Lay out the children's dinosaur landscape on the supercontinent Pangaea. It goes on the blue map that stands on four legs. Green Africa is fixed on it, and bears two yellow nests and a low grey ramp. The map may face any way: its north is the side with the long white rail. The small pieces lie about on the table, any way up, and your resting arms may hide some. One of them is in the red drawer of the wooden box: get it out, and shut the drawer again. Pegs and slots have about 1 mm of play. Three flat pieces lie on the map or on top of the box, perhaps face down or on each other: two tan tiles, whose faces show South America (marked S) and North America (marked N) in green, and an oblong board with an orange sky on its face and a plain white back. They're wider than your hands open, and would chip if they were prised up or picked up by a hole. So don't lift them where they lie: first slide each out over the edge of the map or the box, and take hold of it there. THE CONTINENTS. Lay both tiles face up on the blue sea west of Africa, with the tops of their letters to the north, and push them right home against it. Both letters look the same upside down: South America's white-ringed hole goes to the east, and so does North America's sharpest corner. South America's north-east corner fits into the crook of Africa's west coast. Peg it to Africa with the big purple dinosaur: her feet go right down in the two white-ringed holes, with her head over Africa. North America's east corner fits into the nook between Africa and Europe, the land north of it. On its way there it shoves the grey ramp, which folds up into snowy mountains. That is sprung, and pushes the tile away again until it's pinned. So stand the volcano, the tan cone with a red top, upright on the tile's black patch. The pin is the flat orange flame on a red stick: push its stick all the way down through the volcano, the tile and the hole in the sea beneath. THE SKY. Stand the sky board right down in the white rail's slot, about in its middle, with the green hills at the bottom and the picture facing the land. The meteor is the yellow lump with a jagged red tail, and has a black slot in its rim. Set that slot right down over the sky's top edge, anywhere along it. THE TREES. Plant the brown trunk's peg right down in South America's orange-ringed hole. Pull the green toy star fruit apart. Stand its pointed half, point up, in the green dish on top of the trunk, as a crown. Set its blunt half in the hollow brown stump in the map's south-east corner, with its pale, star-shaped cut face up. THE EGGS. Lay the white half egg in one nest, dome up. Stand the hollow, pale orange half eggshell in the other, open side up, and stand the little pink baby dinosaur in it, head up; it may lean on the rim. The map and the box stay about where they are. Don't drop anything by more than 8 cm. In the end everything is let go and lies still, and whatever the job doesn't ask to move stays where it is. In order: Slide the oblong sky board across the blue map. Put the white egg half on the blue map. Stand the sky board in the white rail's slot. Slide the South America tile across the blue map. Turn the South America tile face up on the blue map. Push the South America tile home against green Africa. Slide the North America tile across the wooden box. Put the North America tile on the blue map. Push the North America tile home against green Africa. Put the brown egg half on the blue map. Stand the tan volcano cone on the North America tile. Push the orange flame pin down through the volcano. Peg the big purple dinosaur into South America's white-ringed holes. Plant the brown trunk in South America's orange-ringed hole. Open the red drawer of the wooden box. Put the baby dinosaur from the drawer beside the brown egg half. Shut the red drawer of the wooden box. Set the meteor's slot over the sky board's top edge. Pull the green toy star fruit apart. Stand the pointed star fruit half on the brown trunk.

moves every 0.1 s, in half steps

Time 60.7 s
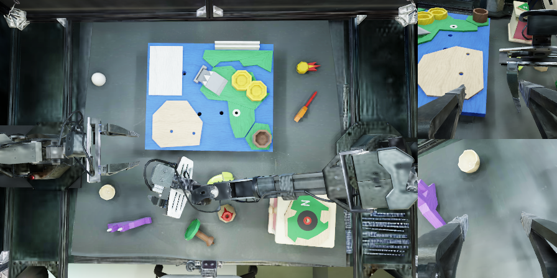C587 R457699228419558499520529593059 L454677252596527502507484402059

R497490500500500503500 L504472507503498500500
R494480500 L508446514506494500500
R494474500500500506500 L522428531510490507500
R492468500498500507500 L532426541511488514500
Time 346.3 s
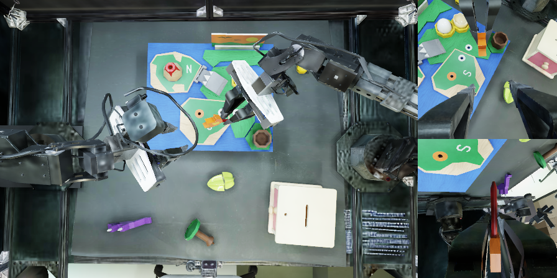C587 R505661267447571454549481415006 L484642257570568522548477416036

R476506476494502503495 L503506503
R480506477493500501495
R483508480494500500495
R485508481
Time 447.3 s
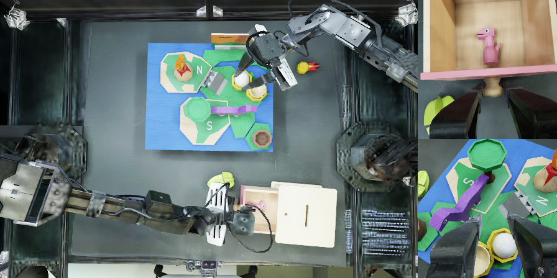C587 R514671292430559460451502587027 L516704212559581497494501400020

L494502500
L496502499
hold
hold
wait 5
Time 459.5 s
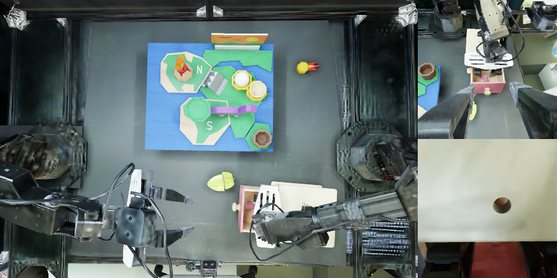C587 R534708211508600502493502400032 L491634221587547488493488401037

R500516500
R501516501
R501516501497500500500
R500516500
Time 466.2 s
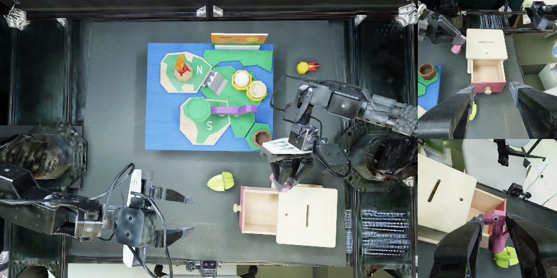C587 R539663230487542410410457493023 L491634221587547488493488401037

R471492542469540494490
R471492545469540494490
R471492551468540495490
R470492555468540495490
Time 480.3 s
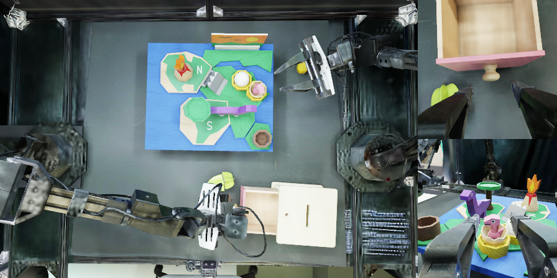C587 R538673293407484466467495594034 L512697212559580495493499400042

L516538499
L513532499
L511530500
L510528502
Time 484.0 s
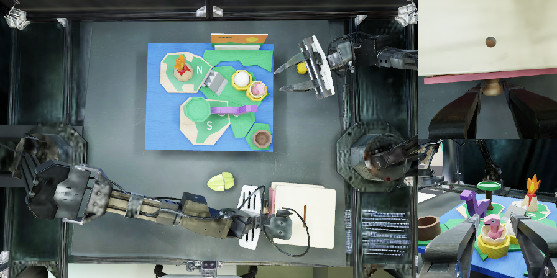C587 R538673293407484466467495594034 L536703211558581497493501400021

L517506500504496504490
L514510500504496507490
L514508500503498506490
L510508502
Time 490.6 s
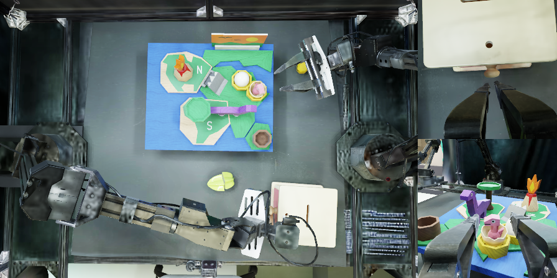C587 R538673293407484466467495594035 L535692211556583500494504400004

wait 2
L500514500
L500524500
L497536500
L497544500
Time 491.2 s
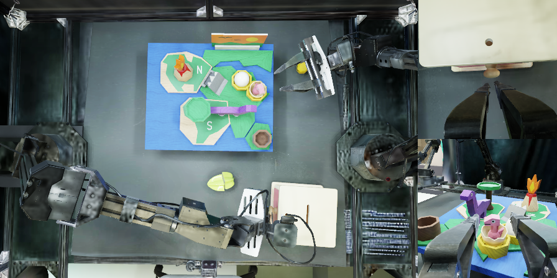C587 R538673293407484466467495594035 L535694211556583500495504400004

L496548501
L496554499
L499550501
L500544500
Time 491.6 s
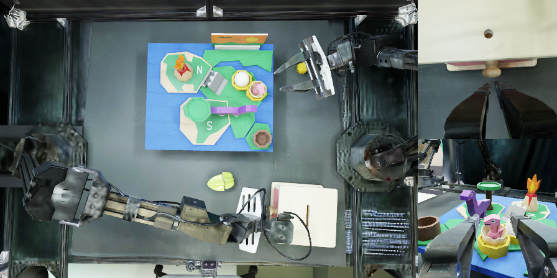C587 R538673293407484466467495594035 L535699211557582500495503400004

L506532500
L508522500
L511514500
L516506499
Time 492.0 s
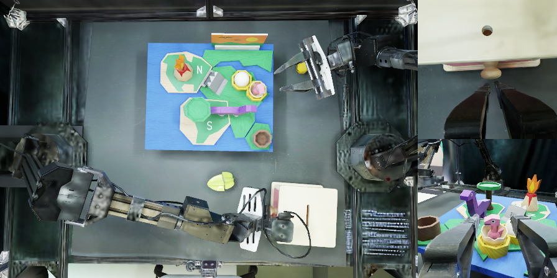C587 R538673293407484466467495594035 L535703210556583500495504400004

L513506499
L507506499
L497496500
L491490503
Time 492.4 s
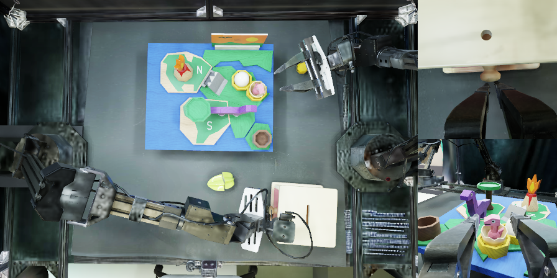C587 R538673293407484466467495594035 L536703210556583500495504400004

L483480503
L480470503
L487472501
L496480499
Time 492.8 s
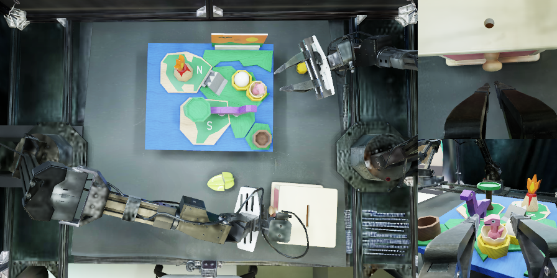C587 R538673293407484466467495594035 L533701211555584500495504400004

L500488497
L501490499
L501490499
L501490499
L501490499
L501492499
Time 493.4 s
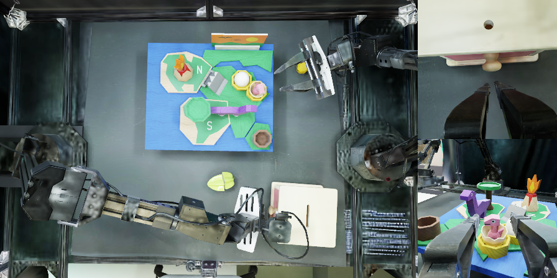C587 R538673293407484466467495594035 L533700211555583500495504400004

L501494499
L500496500
L499498499
hold
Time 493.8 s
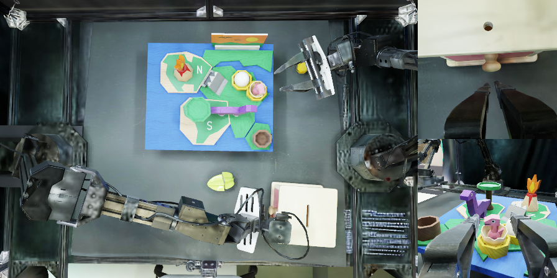C587 R538673293407484466467495594035 L533700211556583500494504400004

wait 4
L503506500
L506512500
L506516500
L507520502
L510526502
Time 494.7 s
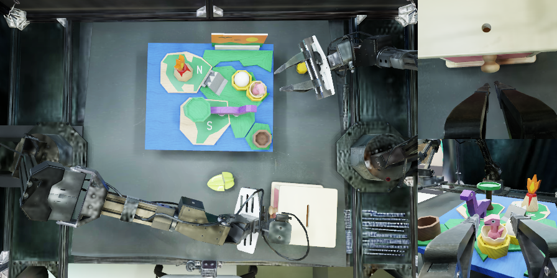C587 R538673293407484466467495594035 L534700210556583500494504400004

L511528503
L513526504
L513524502
L514522503
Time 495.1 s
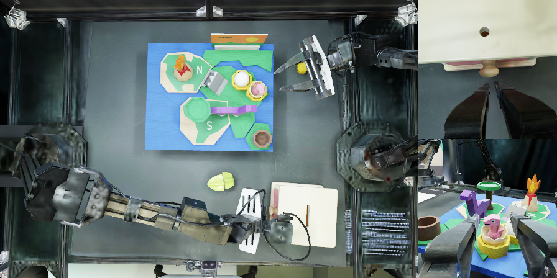C587 R538673293407484466467495594035 L535701210557582500494503400004

L514522503
L514520503
L515520504
L511520506
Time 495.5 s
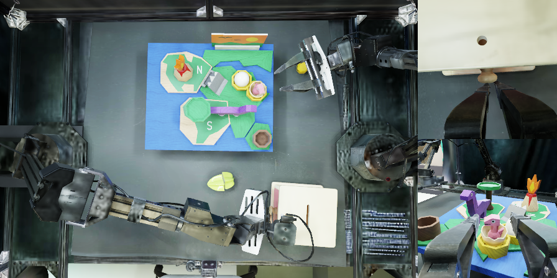C587 R538673293407484466467495594035 L537701209557582499494503400004

L507518507
L506520509
L504520507
L504520507
L506518509
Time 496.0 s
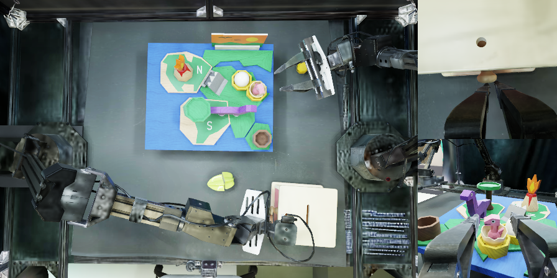C587 R538673293407484466467495594035 L537702209556583499494503400004

L503516509
L503510509
L503504509
L501502504
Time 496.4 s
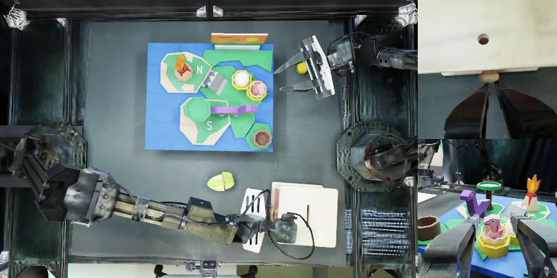C587 R538673293407484466467495594035 L537703210556583500494504400004

L501500504
L501500504
L501500504
L501500504
L500500500
L500500500
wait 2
R504504499502496493500 L497494500
R510510496503492486500 L493490501
R518518496503490475500 L487486501
R527522499505490468500 L486480503
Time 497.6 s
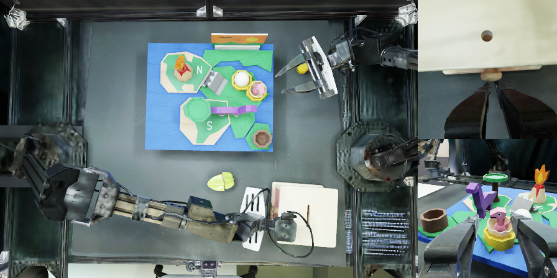C587 R539675292408491462462497592035 L537704211555583500494504400004

R535528505508492462500 L484472498
R538532508510492459500 L483468491
R542534512510494456505 L482468493
R545534518510498456505 L480468491
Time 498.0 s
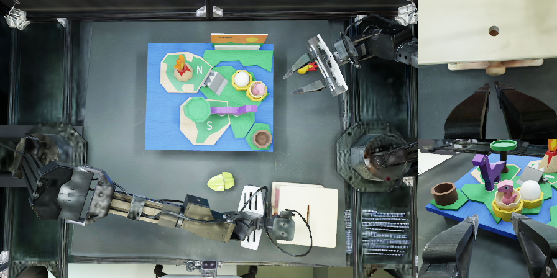C587 R546681293412518457457505590037 L535702212555583501495504400004

R549532525512502458505 L480464491
R552532528513504459500 L479462490
R556532532515506458500 L479462490
R558530533515508458500 L479462487
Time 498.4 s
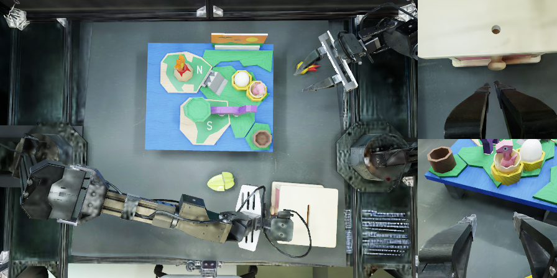C587 R555687296419543460460510591041 L534698213556583501495504400004

R560526539515510458505 L478462486
R562524543515514461505 L478462486
R564522546516516462505 L479466484
R567520549516516462500 L482466484
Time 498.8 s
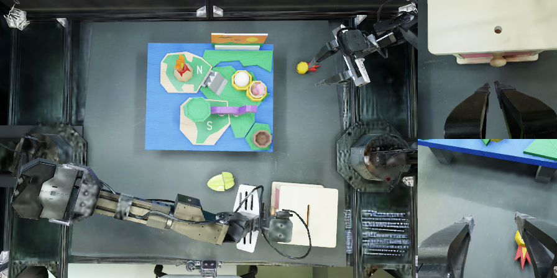C587 R566691302430565470470511595046 L532693213556583501496504400004

R569516550519518462500 L485468484
R567512549519518465500 L486468483
R546506539514514478500 L488474481
R541506536512512480500 L490470481
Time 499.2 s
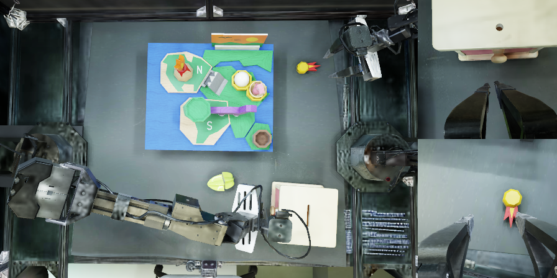C587 R575693308440578481479508598047 L531692214555584502496504400004

R536508534512512480500 L493468479
R538508536513512482500 L493466479
R528506529511510486500 L493468479
R515510521507508490500 L493470479
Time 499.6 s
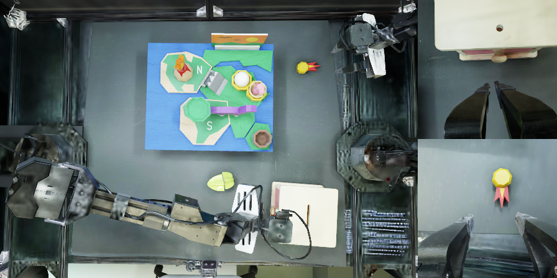C587 R581695312448585489486504599047 L531691214554584502496505400004

R505514514504506493500 L495470477
R498518510504504496500 L495470477
R496520507 L495470477
R496524501500502497500 L495470477
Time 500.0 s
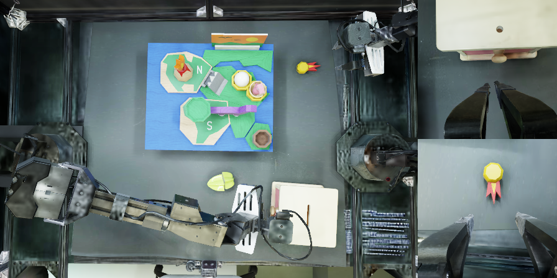C587 R582697315451587495489500599047 L531690214554584502496505400004

R496526499 L493468476
R496526499497502497500 L492468477
R494520497 L492472477
R496514496 L493474476497504497500
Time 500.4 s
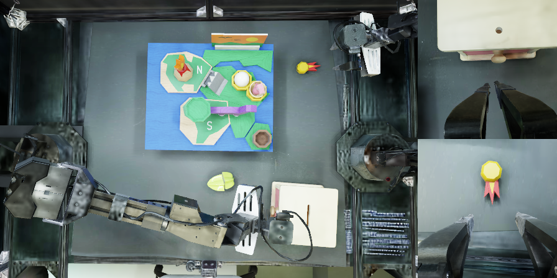C587 R581699315452587495489499599047 L531689214554584502496504400004

R497512494 L493478479
R499510493 L495478477
R499510493 L496480482
R499510493 L497488489
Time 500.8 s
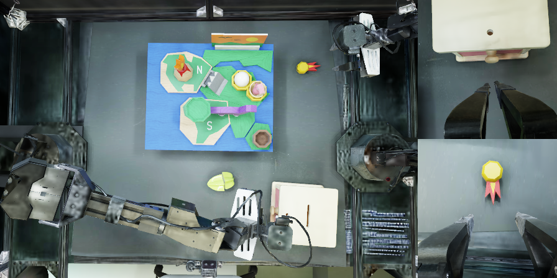C587 R581699315452588495490500599047 L530686211555583500495504400004

R499508496 L499496499
R499506499 L499500501
hold
hold
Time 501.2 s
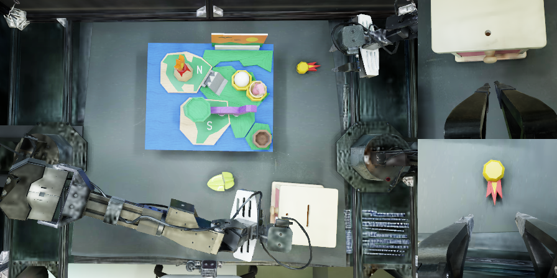C587 R581700315452588494490501599047 L530686211556583500495503400004

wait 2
R484520501
R470542501
R462556501501500501500
R463558500
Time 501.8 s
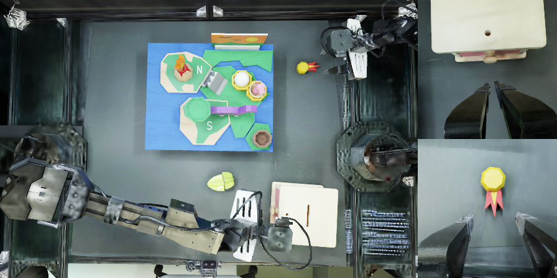C587 R576707315451587494491501600047 L530686211556583500495503400004

R469550500
R475546500
R484528498
R493512498
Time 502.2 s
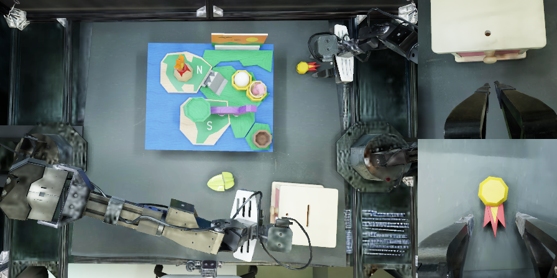C587 R572714315451587495491501600047 L530686211556583500495503400004

hold
hold
R501500499500498500462
R501500499500498500462
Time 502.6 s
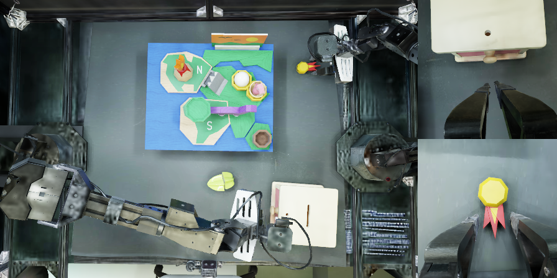C587 R572714315451587495491501600034 L530686211556583500495503400004

R501500499500500500475
R503500500501500501485
R503500500501500501485
R501500501501500499485
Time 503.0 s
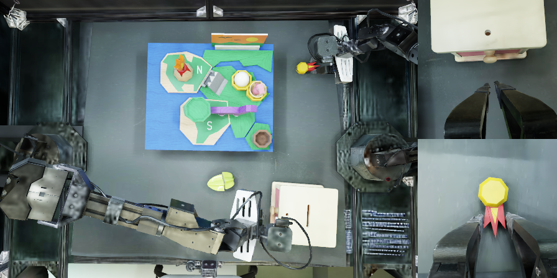C587 R572714315451587494490501600024 L530686211555583500495503400004

R501478501
R501460499
R500434503
R498416510
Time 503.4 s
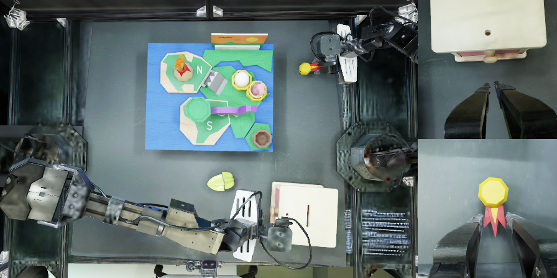C587 R573708313452587493491503600024 L530686211555583500495503400004

R498436513
R497464514
R497482514
R496486515
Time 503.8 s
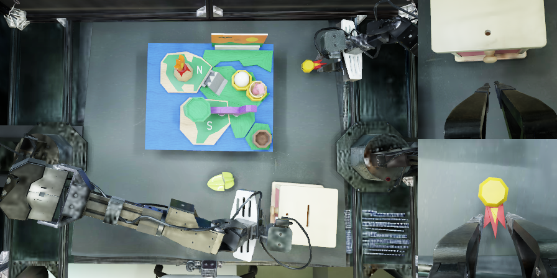C587 R573704313452587493490503599024 L530686211555583500495503400004

R497486514
R496486515
R497490511
R498494507
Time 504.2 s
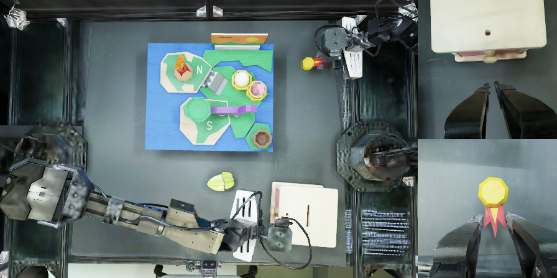C587 R572702314452587494490501599024 L530686211555583500495503400004

hold
hold
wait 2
R497474500 L498486518501502499500
R497448503 L495474541503504497500
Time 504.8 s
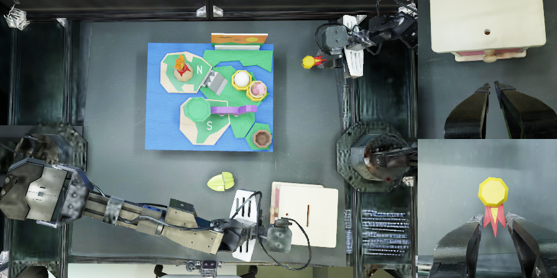C587 R572701315451587495491501600024 L530686211555583500494504400004

R483430505496502504490 L491462562503504497500
R472428508494504506490 L489458578503502494500
R466430508491506506490 L488460576
R456432509490506507490 L484458572503502494506
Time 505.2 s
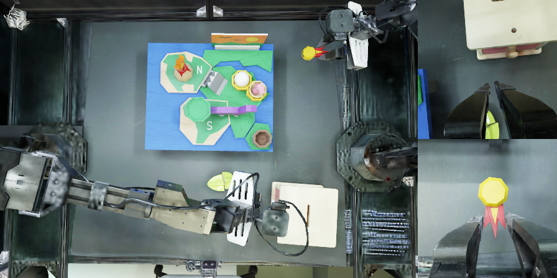C587 R568687317448585493496505600024 L527677223558581500490507401004

R449436508487508507490 L479462570504504496506
R442436506486508508490 L478462572504504496500
R459460504490504507490 L487478549
R455466502486506505490 L482478551501500499508
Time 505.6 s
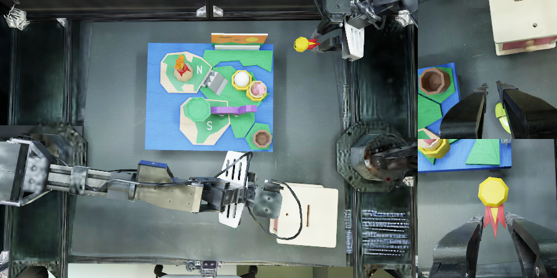C587 R560677318445583490501512599024 L524671233560580500487510401010

R446462502480512505490 L477476553503502497508
R434454501477512505490 L472468566503502494500
R431454498477510505490 L469466575504502493508
R432456496474512505490 L466470575506502494508
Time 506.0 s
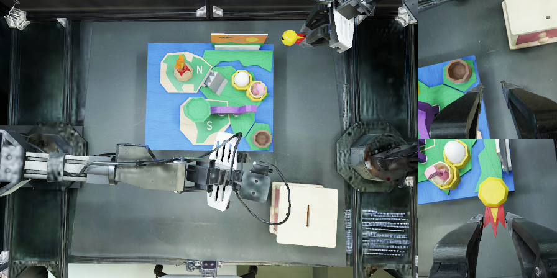C587 R549669318441579484509526596024 L519664243563577501485514402021

R434460495474512505490 L464472569506502494505
R434462492475510502490 L461474566506502494509
R434464486475510502490 L460474565506502494508
R435464485476510501490 L458478563507500496500
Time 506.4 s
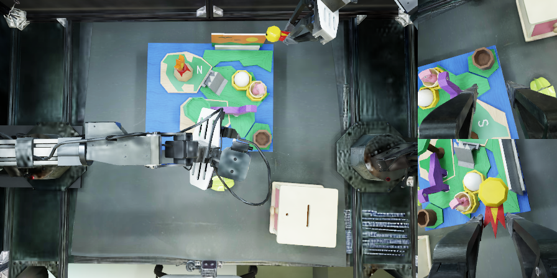C587 R540663316439576478516539591024 L513658253567575503483519403031

R437466484475510500490 L455480563507500496509
R437468481475508500490 L453482563507502496508
R438468479475508500490 L453482560507502496505
R440470475473506498490 L450484560509500494509
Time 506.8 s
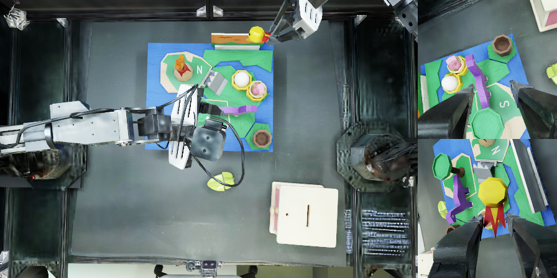C587 R528657313438572469524555580024 L503651265570571506482527405040

R442472472475506497490 L447490557509500494509
R444474474475506497490 L448490556509500494505
R445476470476506495490 L446494556510498496500
R447478468475506494490 L441496554511498494500
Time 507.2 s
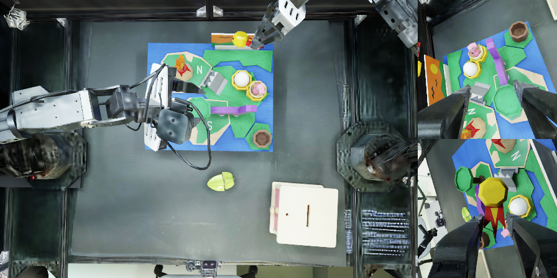C587 R519653308439568461530567568024 L492645274574566511482536408047

R449482468475506494490 L441500552513500496500
R452488468476506493490 L441504554513498496500
R455492468476508493490 L443510556516498496500
R458494468477508491490 L444514554516496496500
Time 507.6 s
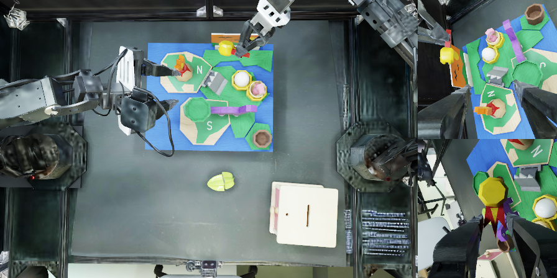C587 R511651302440565453538575554024 L481642283578560518484548414047

R454504461477506491490 L481532544510496499500
R452512460479506490490 L514548531
R455514463482504493490 L531558523
R466510474487504496490 L527552519497498506500
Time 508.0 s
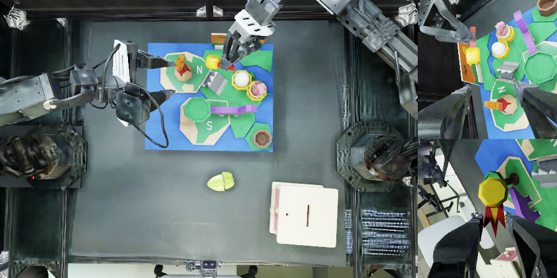C587 R505653296442563448546578543024 L480644287579557522486552416047

R473510481494502500490 L518540516496498504500
R478512486 L511534511496498504500
R480514486 L508534509494498506500
R485516484 L508532509496498507500
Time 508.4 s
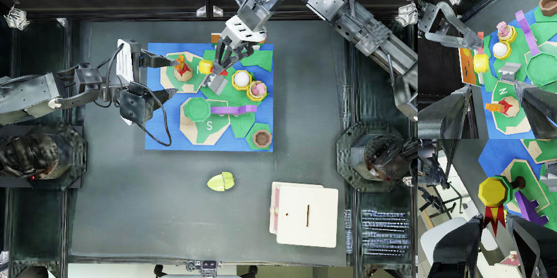C587 R501654293442562447546579541024 L481645288580556522486553416047

R489518486 L508532509494498508500
R490520487497500497490 L507530507496498507500
R487518487 L506522506496498504500
R489518489 L504510504
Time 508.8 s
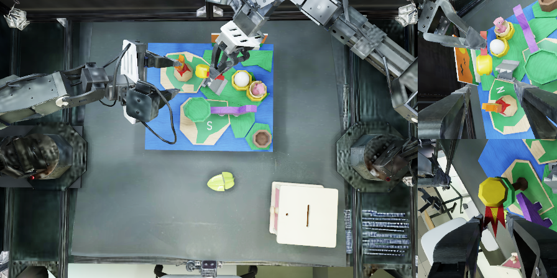C587 R499656292442562447547579541024 L482649289578559521485551416047

R493514490 L503506503
R496512493
R499510496
R499510496
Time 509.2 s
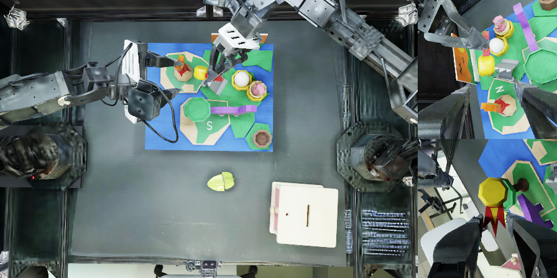C587 R498656291442562447547579541024 L482649289578559521485551415047

R500510494
R500510494
R500506497
hold
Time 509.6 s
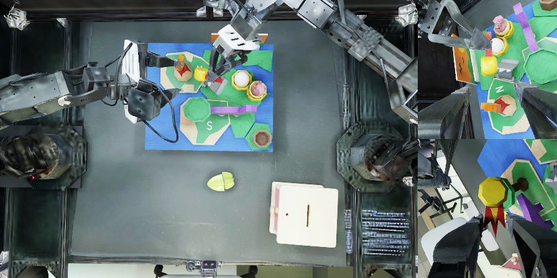C587 R498657291442562447547578540024 L482649289578559521485551415047

hold
hold
hold
hold
